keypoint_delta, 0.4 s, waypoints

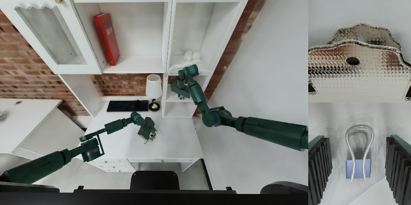R 226 559 593, 26 90 35, 81 0 -59, 37. L -12 807 376, 41 91 -4, -38 14 -91, 80. Base. Camera 837, 0 73 68, 100 0 0

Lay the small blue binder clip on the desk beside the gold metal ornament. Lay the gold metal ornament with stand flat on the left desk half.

R500501501530500478471500522 L500500500515495537484506462 B500500499
